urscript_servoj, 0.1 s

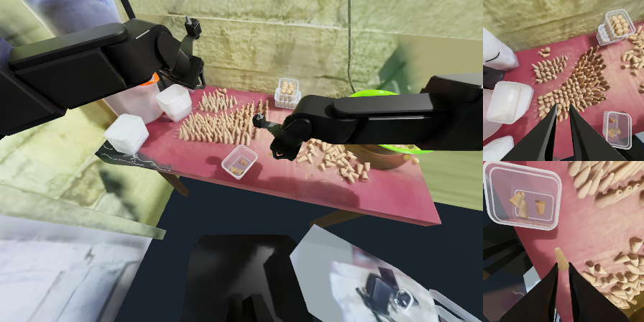R joints -72 35 97 -115 -71 -23 71, 471 -84 77, 10 13 -99, 87 -50 2, 16. L joints 74 -42 -79 102 77 30 -58, 642 150 192, 51 -27 -82, -47 -88 0, 19. Torso joints 100. Base. Camera 218 26 465, 51 0 -86, 0 -100 0
servoj([-1.2560, 0.6161, 1.6997, -2.0121, -1.2463, -0.3928, 1.2347]) # right
rq_move(214) # right
servoj([1.2981, -0.7379, -1.3799, 1.7837, 1.3463, 0.5297, -1.0167]) # left
rq_move(206) # left
set_torso([0.100])
set_base([0.000, 0.000, 0.0000])

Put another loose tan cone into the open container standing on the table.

servoj([-1.2445, 0.5230, 1.6904, -2.0121, -1.2463, -0.5133, 1.2598]) # right
rq_move(227) # right
rq_move(203) # left
set_base([0.000, 0.000, -0.0022])
